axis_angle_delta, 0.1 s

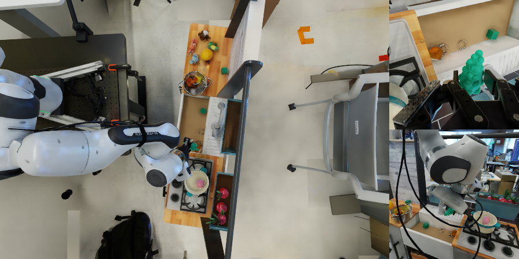R 636 -235 129, 29 25 -92, 29 90 33, 40. Camera 660 -190 1092, 0 4 -100, 100 -2 0

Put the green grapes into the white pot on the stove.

position: -0.2 -2.5 2.0; rotation: -0.56 -0.64 0.53 4.1; gripper: 0.1
